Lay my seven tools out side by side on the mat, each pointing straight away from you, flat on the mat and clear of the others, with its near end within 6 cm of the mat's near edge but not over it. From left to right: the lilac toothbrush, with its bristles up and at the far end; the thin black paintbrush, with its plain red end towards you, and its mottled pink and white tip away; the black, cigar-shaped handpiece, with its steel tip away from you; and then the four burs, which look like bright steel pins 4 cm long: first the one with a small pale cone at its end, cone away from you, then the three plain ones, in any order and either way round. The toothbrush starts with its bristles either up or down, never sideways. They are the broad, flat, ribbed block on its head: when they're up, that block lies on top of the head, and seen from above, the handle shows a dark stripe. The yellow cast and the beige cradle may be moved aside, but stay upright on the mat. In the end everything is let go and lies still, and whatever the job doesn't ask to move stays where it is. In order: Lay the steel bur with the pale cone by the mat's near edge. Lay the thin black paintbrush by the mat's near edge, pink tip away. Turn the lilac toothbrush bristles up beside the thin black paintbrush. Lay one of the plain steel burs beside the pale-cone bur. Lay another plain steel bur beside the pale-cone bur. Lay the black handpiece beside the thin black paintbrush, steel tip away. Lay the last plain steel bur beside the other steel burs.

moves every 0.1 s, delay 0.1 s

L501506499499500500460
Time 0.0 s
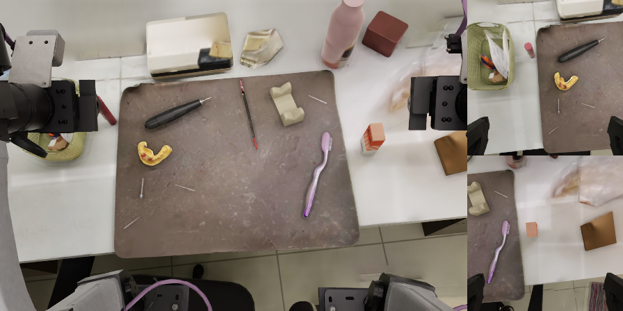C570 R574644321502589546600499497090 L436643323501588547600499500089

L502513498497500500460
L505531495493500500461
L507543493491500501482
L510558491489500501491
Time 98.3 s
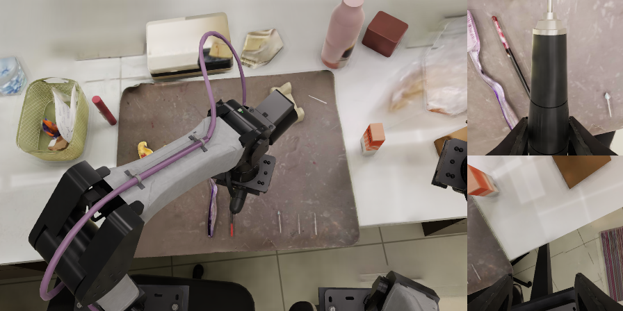C570 R585669301508597522593500464046 L501701307500600501597500476027

L509555491500476500490
L503548502500485500490
L501540503500492500490
L501530502500495501490
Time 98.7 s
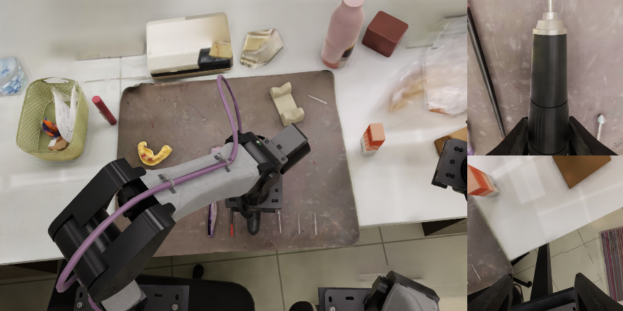C570 R585669301508597522593500464046 L505713302501600501600499497027

L499526501500497501490
L496522499499498502490
L494520497498499503490
L493518496497499504490
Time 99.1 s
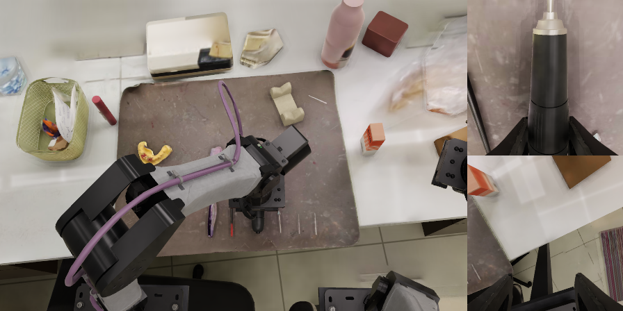C570 R585669301508597522593500464046 L507716304503600503600497500027

L492518495497499504490
L492518495497499504490
L492517495497499504490
L492517495497499504490
L492517495497499504490
L492517495497499504490
L492517495497499504490
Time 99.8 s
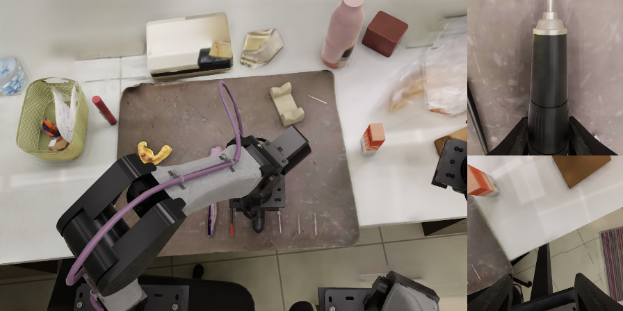C570 R585669301508597522593500464046 L507717304503600503600497500027

L492515495497499504490
L494511496498499503490
L494511496498499503490
R497502504499496500480 L497507499499500502514
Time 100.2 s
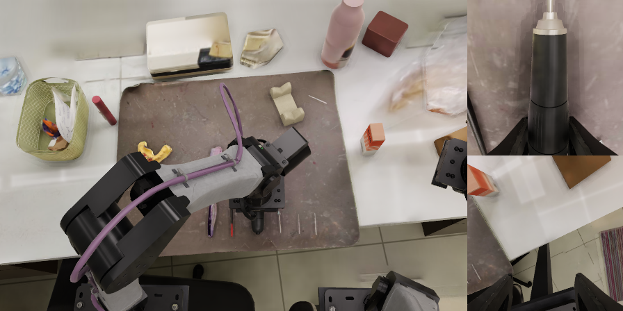C570 R585669301508597522593500464046 L506718303502600502600498500027

R493504509498493499480 L500504501501499500500
R484509524496484498489 L500504501501499500505
R476513537495476496500 L494504501501500503493
R469517551494468494500 L495503501501500502504
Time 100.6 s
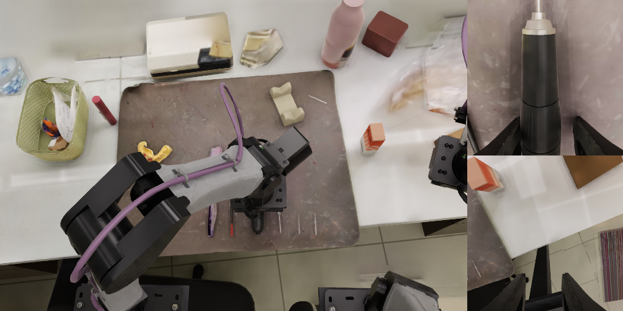C570 R581671304506598519596499473027 L507718304504600502600496501035

R466516560495463493500 L497503501500500501508
R465516565496460493500 L496503501500500502505
R464517566496459494500 L494503501501500503500
R463518565496458495500 L494497501501500503500
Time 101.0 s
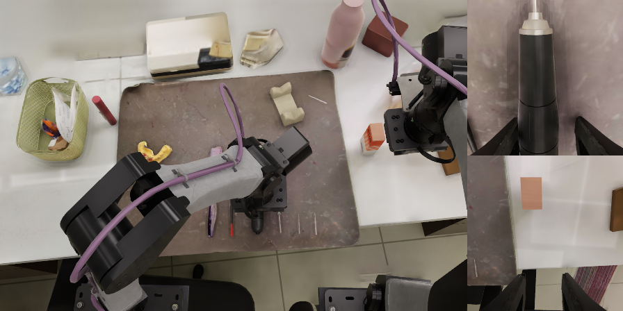C570 R568679322503599510599495512027 L508718304505600502600495501040

R462518564495456496500 L494490501501500503500
R461519563495455497500 L493471501501500503500
R460520561494454498500 L493452501
R460524555493454499500 L486431503502499501500
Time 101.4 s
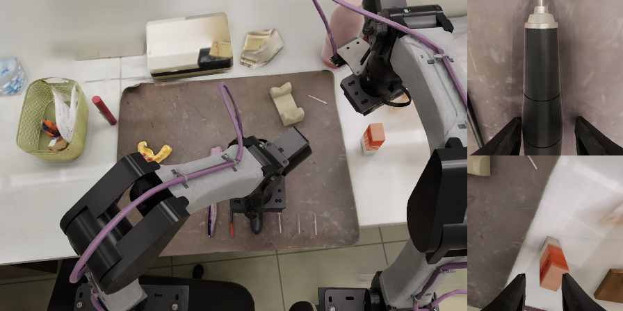C570 R556686345503600507585494553027 L507716303503600501600497501040

R460528550491454499500 L477421503503498501500
R469542534492463500500 L450435499503495504500
R477554519492471500500 L430451495503494506500
R488550501492482501500 L417466492503494508500
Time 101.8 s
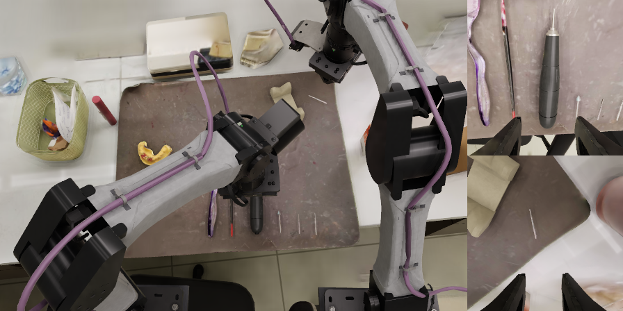C570 R544696363502600504557496582027 L501695306506600507600493506040

R493540500496489501500 L414474490503494508500
R495525499498494502500 L417476491504495507500
R495514499499496502500 L419476493505496507500
R495508499499497502500 L420476493505497506500
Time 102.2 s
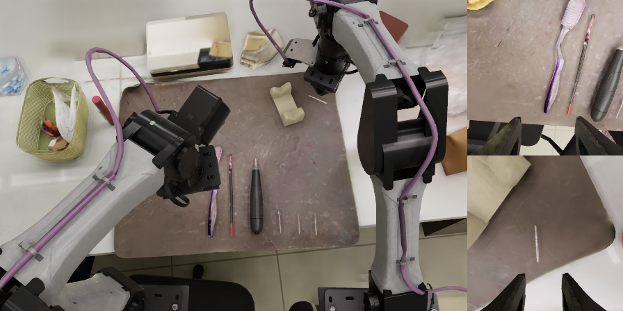C570 R543707363502600500549499587027 L478686306502599511598496518040

R496508497498498501500 L421477493504498506500
R496508495497498501500 L423478492504500506500
R497508494496498501500 L425478492504501506500
R497508493496498501500 L430477493504503504500
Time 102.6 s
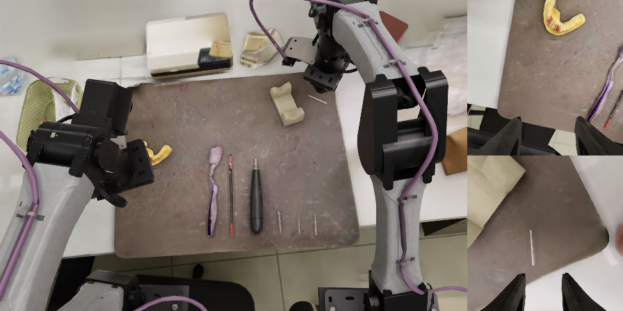C570 R543707365502600502548497587027 L448678305495598519594498533040

R496508493496498501500 L435474496506504503500
R497508493496498501500 L453475501506507502500
R497508493496498501500 L469480503506509502500
R497508493496498501500 L489488504503510501500
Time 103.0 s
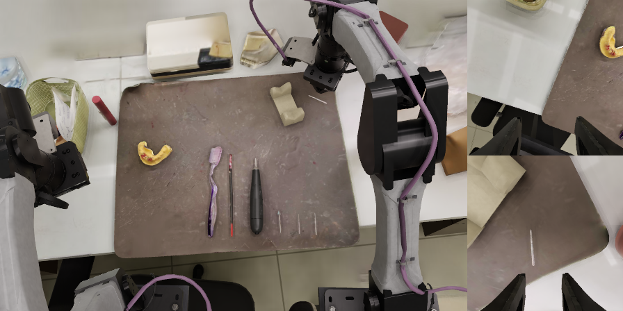C570 R543707365502600502548497588027 L426672303490597522591500541040

R496508493496498501500 L497493504502508500500
R497508493496498501500 L501493504502506500500
R497508494496498501500 L501492504503505500500
R497508493496499501500 L500492504503503500500
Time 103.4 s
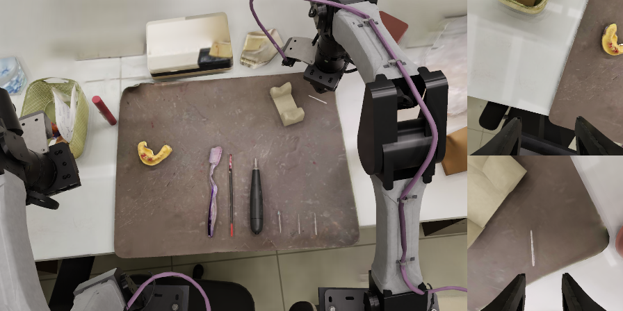C570 R543707365501600502548498588027 L424672303491597522593501536040

R497508493496499501500 L500492504503503500500
R498507494497499501500 L500492504503502500500
R498507494497499500500 L500492504503502500500
R498507494497499500500 L500493504503502500500
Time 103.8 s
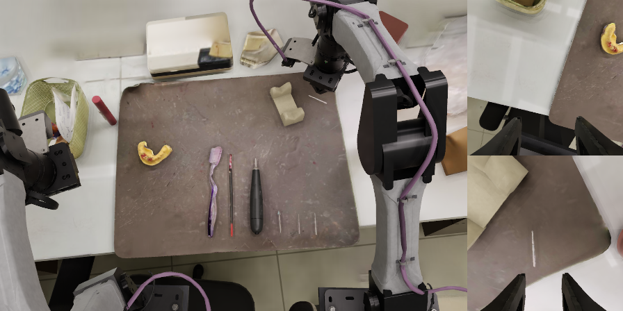C570 R543707364501600501548498588027 L424671303492597522594500535040

R498506495497499500500 L500493504503502500500
R497505496 L500493504503502501500
R497506495497499500500 L500493504503502501500
R497505496 L500492504503502501500
R498505496 L500492504503502501500
R498505496 L500492504503502501500
R497505496 L500493504503502501500
R497505496 L500493504503502501500
R498505496 L500493504503502501500
R498505496 L500494504503502500500
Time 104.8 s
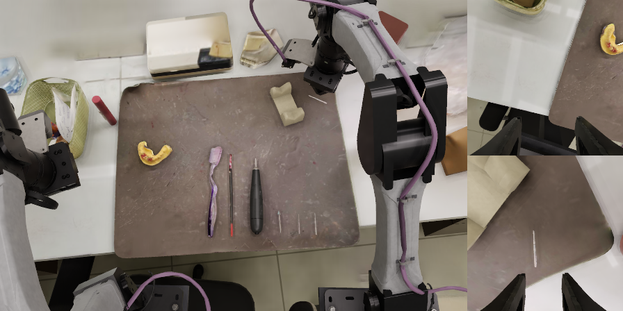C570 R543708364501600501548499588027 L424671303492597522594500535040

R497505496 L500494503502502500500
R497505496 L500494503502502500500
R497505496 L500494503
R497505496 L500495503
R497505496 L500496503
